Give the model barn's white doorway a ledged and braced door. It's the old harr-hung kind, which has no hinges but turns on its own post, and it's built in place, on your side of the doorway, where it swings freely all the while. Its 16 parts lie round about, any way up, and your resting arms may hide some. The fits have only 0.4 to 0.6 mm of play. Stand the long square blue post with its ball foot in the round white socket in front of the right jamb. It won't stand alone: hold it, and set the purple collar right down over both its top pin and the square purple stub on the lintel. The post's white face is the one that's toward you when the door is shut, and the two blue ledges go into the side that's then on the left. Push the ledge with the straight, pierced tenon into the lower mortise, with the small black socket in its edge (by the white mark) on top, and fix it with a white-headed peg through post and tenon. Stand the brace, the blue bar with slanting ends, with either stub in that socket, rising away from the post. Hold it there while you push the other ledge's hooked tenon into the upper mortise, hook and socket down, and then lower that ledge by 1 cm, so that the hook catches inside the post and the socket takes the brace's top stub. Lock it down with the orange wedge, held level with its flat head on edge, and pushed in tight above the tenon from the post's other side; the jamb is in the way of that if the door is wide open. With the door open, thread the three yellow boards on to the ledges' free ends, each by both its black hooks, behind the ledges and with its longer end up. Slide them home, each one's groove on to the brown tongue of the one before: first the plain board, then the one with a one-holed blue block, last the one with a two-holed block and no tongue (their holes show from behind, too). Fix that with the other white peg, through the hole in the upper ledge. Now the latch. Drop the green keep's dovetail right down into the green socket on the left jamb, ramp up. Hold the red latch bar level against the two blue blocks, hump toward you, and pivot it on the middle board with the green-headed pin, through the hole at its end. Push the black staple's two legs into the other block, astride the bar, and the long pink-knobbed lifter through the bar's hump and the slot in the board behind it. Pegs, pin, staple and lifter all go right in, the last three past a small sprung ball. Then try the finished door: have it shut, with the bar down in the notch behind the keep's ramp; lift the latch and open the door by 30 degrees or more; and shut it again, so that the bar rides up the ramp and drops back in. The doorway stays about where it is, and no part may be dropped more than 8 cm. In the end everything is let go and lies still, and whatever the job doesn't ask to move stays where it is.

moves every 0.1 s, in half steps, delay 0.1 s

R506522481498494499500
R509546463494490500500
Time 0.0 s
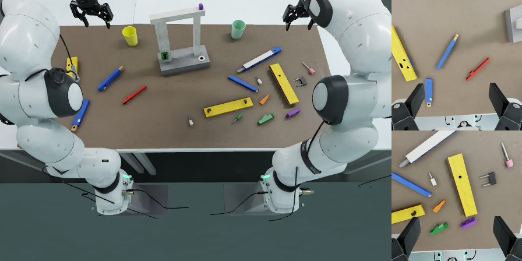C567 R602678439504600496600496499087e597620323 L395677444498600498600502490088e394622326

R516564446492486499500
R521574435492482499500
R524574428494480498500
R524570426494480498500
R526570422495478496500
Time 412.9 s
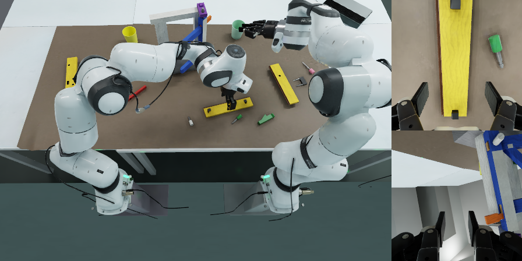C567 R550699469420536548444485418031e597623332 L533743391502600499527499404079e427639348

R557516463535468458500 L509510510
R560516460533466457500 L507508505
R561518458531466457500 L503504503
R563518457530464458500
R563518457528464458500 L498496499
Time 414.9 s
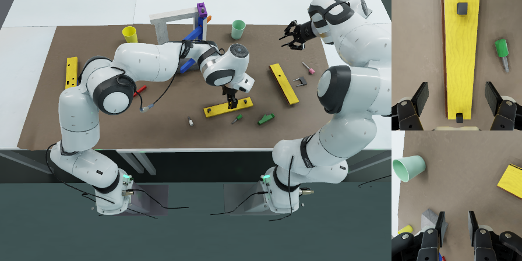C567 R604713458452581532548555432031e603622329 L534744393500600500527500404079e429641349

R591512432505452461500
R594510431503452460500
R595510429503452462500
R595508427501450461500
R596508425498450462500
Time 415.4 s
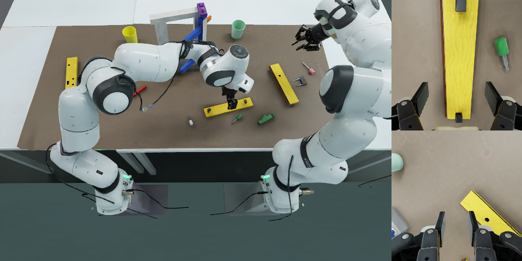C567 R621715453465590527576544452031e604622328 L534745393499600500527500404079e429641349

R597506423496450464500
R598504421493452465500
R570502430492464473500
R570500430491464475500
R575500425490460472500
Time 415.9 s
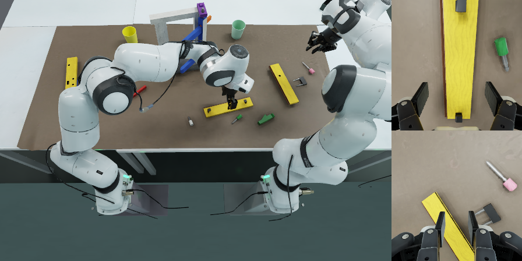C567 R637715447478595522592527472031e605622327 L534745393500600500527500404079e429641349

R563500431488466478500
R567498428488466478500
R567498428488468478500
R567498428488468478500
R548500436487476484500
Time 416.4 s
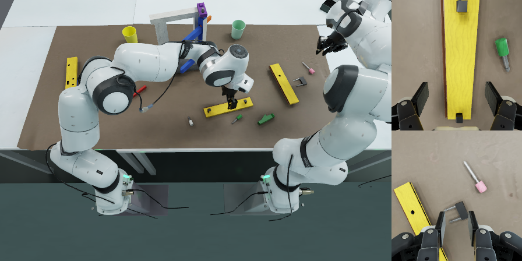C567 R648715442489598517599513489031e606621326 L534745393500600500527500404079e429641349

R541500437488478486500
R538500440488480486500
R538500440488480486500
R535498441488482488500
R532500444488484488500
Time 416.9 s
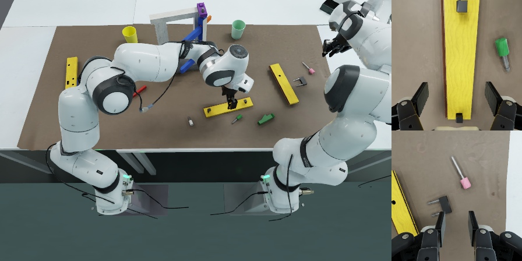C567 R654715440494599515600506499031e606621325 L534745393500600500527500404079e429641349

R531500446489484489500
R529500445489486489500
R529500445489486491500
R527500446490488492500
R521500448490490494500
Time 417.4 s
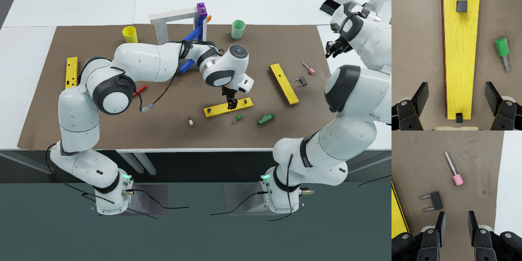C567 R657715438497599514600503504031e606621325 L534745393500600500527500404079e429641349

R518500451490492494500
R515500454490494494500
R513500453492494494500
R512500455491494496500
R510502454491494496500
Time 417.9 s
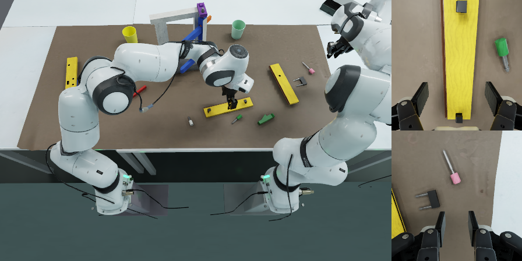C567 R659714438498599513600501506031e606621325 L534745393500600500527500404079e429641349

R507502457493496497500
R501502466494496498500
R497504477
R495504487
R497504497
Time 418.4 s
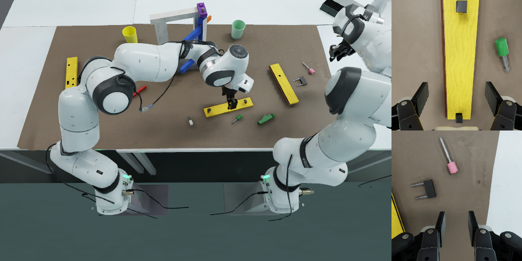C567 R660714432499600510600500508031e605621323 L534745393500600500527500404079e429641349

R499502502
R500502504
R500500504
R502500505
R502500505
R502500505
R502500505
R502500505
R502500505
R502500505 L501522498
R502500505 L501538498
R502500505 L503550499
R502500505 L503544503
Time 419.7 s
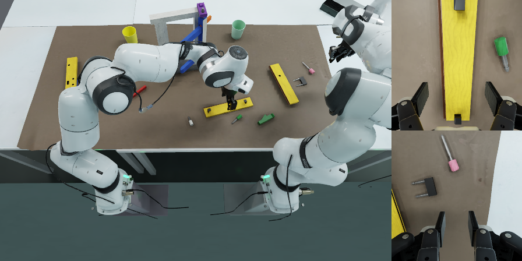C567 R659714431499600510600500508031e605620322 L534747392500600499526499404079e429641349

R502500505 L505544509
R502500505 L506540511
R502500505 L506540511
R500502504 L508538512
R501502503 L508536512
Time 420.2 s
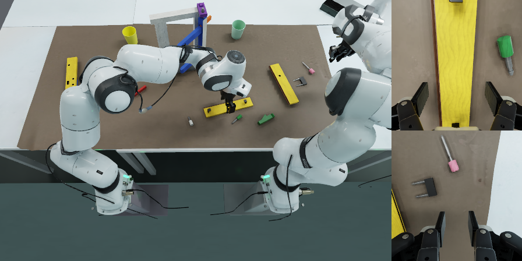C567 R659714432500600510600500508031e605620322 L533753391501600497527497404079e429643350

R501504503 L507534514506500502500
R501504503 L507534514507500503500
R501502503 L507532514507500503500
L509528515508502501500
L509522515508502501500
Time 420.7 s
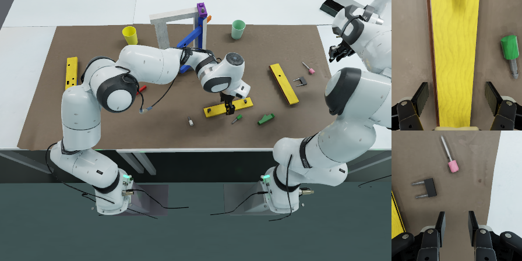C567 R660715432499600510600500508031e605620322 L533756391501600496527496404079e430644351

L508518516509502504500
L508516516509502504500
L508516516509502504500
L508516516509500504500
L510514513506500502500
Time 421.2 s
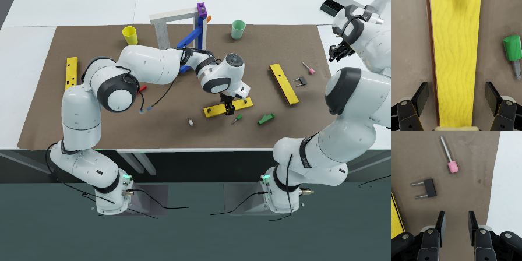C567 R660715432500600510600500508031e605621323 L533757391500600498526498403079e430644352

L511508511
L510502508
L507498509
L504498506
hold
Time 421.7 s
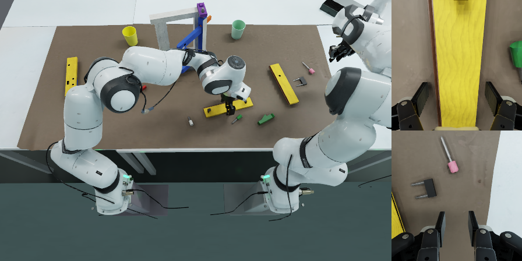C567 R660715432500600510600500508031e605621323 L534758393500600500526500404079e432645352

hold
L497498497
L497498497
L497498497
L496498498
hold
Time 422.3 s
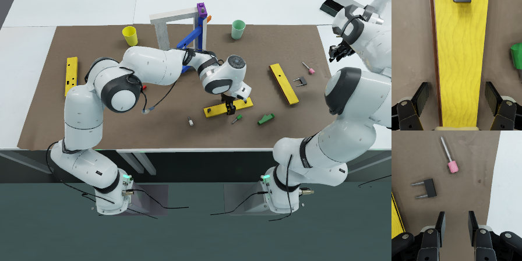C567 R660715432500600510600500508031e605621323 L534758393500600499526499404079e432646352

hold
L498498499500500500460
L498498499500500500460
L498498499500500500460
L498498499500500500460
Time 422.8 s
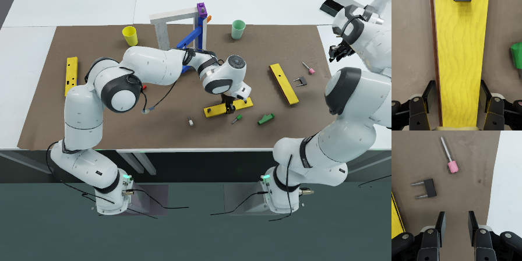C567 R660715432500600510600500508031e605621323 L534758393500600500526500404057e432646352

L498502495500500500460
L500502496500500500460
L500502496500500500460
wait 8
L498472499
L498442499
L496414500
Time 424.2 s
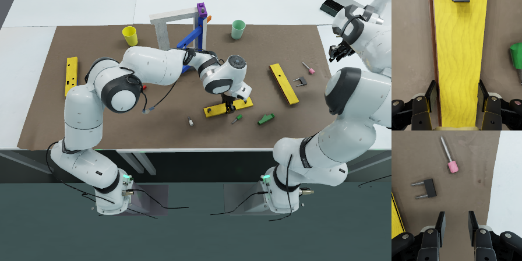C567 R660715432500600510600500508031e605621323 L534758393500600500526500404057e431644351

L490388502
L455374514505494498490
L420372525509490495490
L389384532516482492490
L368400532523476492490
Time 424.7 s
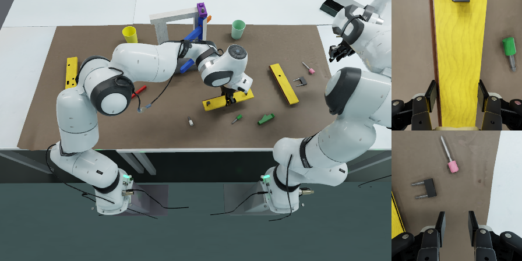C567 R660715432499600510600500508031e605621323 L529740397500600506531505405057e426637344

L381424520532472491490
L399444508536466491490
L424464501539464490490
L438474504541464489490
L446478510543466490490
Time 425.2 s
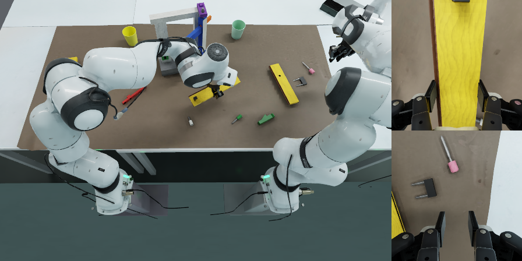C567 R660715432499600510600500508031e605621323 L514731401502596527551522417057e415626330

L449476513543466490490
L453474515543466490490
L455470514543466490490
L455468514543466490490
L457466515543466490490
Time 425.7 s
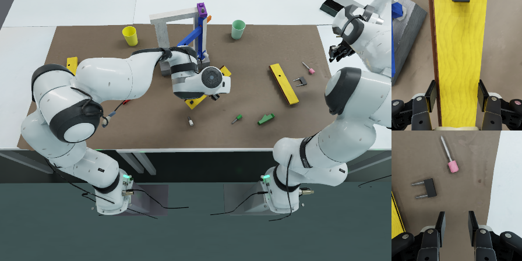C567 R660715432499600510600500508031e605621323 L507730404498587549568537436057e413623322

L455466514543466490490
L453464515543464490490
L455464514545464491490
L455462514544464492490
L458462513544466492490
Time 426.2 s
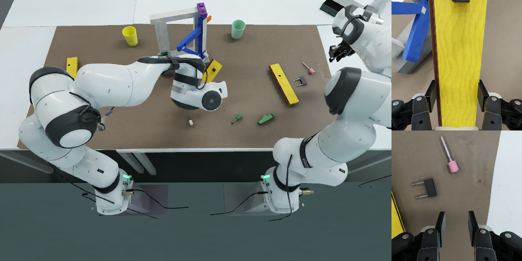C567 R660715432499600510600500508031e605621323 L499728406489571570584545468057e413622319

L460464512544466492490
L462470513542466492490
L466476514542466492490
L470482516541466491490
L472486516540464493490
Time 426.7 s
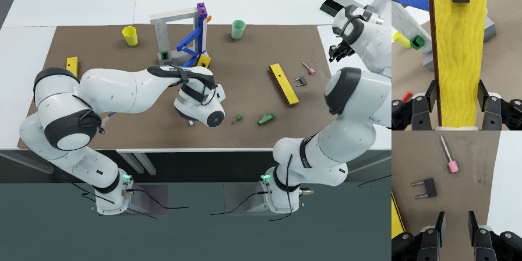C567 R660715432499600510600500508031e605621323 L492724408476552582590544498057e414623319

L475488518538464492490
L481488520538464492490
L484488522538466492490
L484488522538464492490
L483490521538464492490
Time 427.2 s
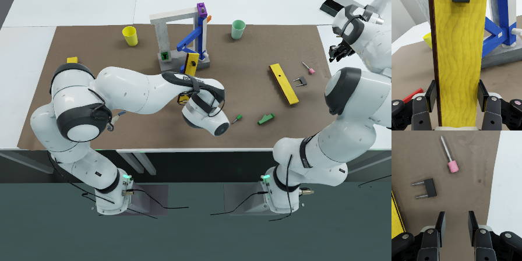C567 R660714432499600510600500508031e605621323 L483721409457530585588534532057e421627327

L482490523538462492490
L479492524538462492490
L479492524537462494490
L477492523537462494490
L476490522537462494490
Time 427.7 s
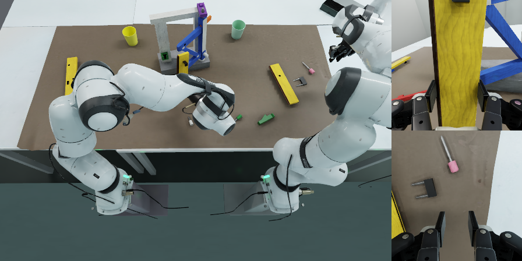C567 R660714432499600510600500508031e605621323 L477719412440512579580515558057e430634335

L456486527533464494490
L439482531528468496490
L438480529520474498490
L442476536511482500490
L449476539504488500490
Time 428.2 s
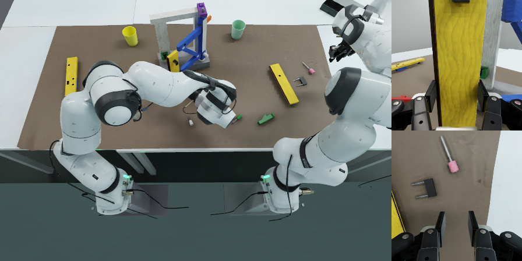C567 R660714432499600510600500508031e605621323 L468717417428501569569500572057e434639341

L455474542500492500490
L462474539
L481476535
L498480532
L507482529
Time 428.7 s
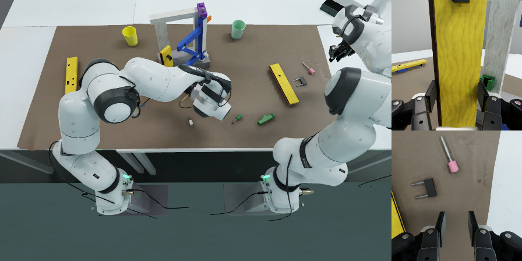C567 R660714432499600510600500508031e605621323 L463716422426500567567497574057e432638342

L511486526494500504490
L513488527494498504490
L513490527493498506490
L514494530493498506490
L514498528493498506490
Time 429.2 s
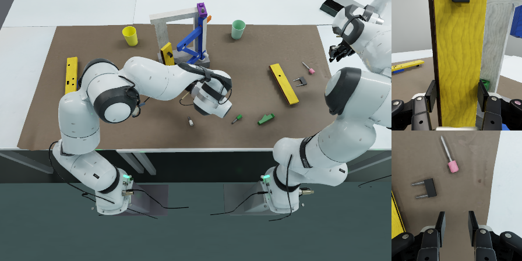C567 R660714432499600510600500508031e605621323 L464714425426500568568496574057e432638342

L512500524491496505490
L509502519491496507490
L508500516491496507490
L507500514492498508490
L505498513492498508490
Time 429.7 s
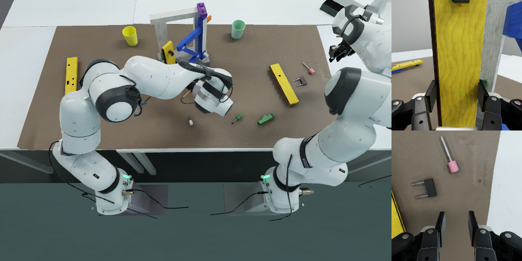C567 R660714432499600510600500508031e605621323 L465714426426501567567496574057e432639343

L505498513493498506490
L504498510493498506490
L503498508
L503500503
hold
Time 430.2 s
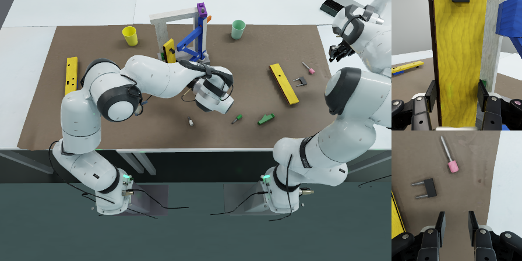C567 R660714432499600510600500508031e605621323 L466714428425501567567500575057e433640344

hold
hold
hold
L498496499
L498496499
L498496499
L498496499
L498496499
L498496499
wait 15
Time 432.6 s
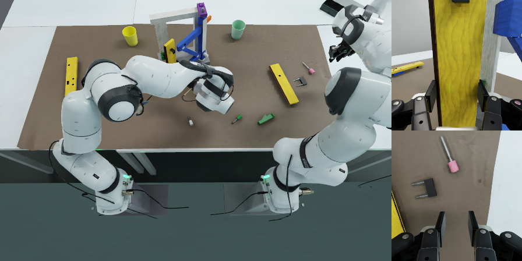C567 R660714432499600510600500508031e605621323 L466714428425501567567500575057e433640344

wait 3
L496504505501500498490
L493504512
L499504519
L503506525
L509506525
L515510526
L516512524
L519516521
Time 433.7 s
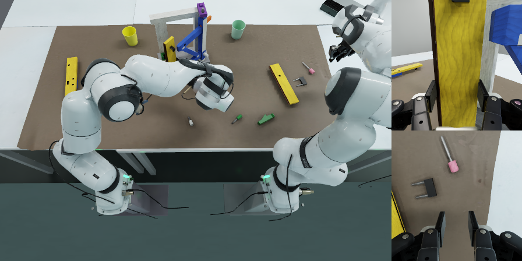C567 R660714432499600510600500508031e605621323 L466712431426500567567499574057e433640344

L520520519
L521522517
L524524516
L521524513
L518524510
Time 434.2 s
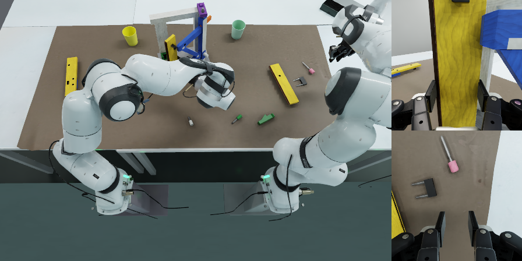C567 R660714432499600510600500508031e605621323 L467712432426500567567499574057e433641344

L516522509
L514520508
L514518508
L514518508
L512518507
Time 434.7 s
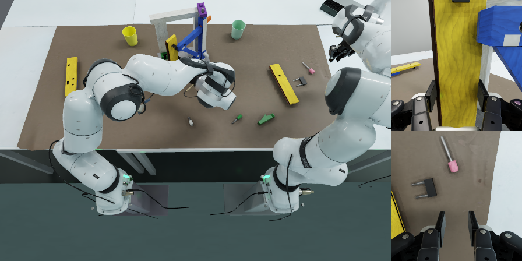C567 R660714432499600510600500508031e605621323 L469713432426501567567499574057e434642345

L507514505
L503508503
hold
L498494499
L497492497
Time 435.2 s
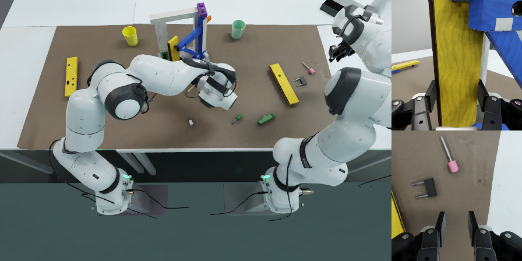C567 R660714432499600510600500508031e605621323 L470715434426501567567500574057e436644347

L497492497
L497494497
L497494497
L497496497
L496496498
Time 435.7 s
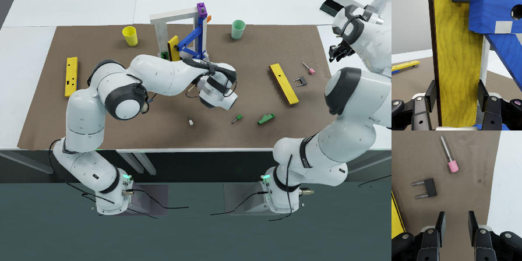C567 R660714432499600510600500508031e605621323 L470715433425501567567499575057e436644347

L496496498
L496496498
L496496498
L496496498
L496498498
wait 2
L496502498
L496502498
L500502500
L503502503
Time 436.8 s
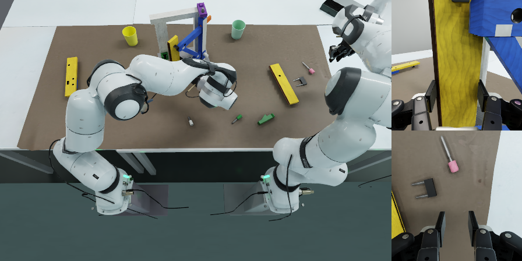C567 R660714432499600510600500508031e605621323 L470714433425501567567499575057e436644346

L506500507
L509500510
L512500514
L515500515
L516500518
L520502519
L522504520
L524506521
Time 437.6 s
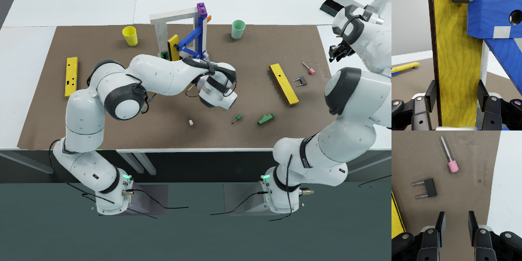C567 R660714432499600510600500508031e605621323 L470714434425500567567500575057e436644346

L526508522
L528510522
L526512522
L525514519
L522516516
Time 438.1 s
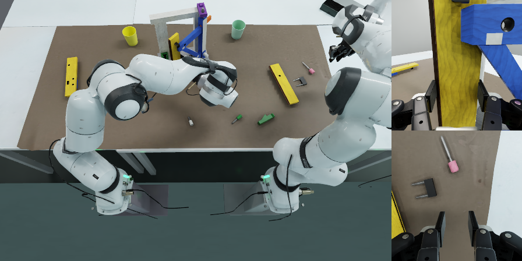C567 R660714432499600510600500508031e605621323 L471712435426500567567500574057e436644347

L522518516
L518516514
L518512514
L518514514
L518514514
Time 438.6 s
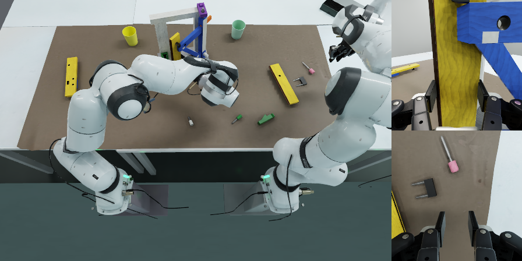C567 R660714432499600510600500508031e605621323 L471713435425499566566501575057e437645347

L518514514
L518514514
L518514514
L518514514
L518514514
L516514513
L516514513
L510512506
L506510502
L501508498
L501508498
L496506494
L493504491
L488502486
L485500483
L485500483
L485500483
L485500483
L485500483
L484500482
L483498484
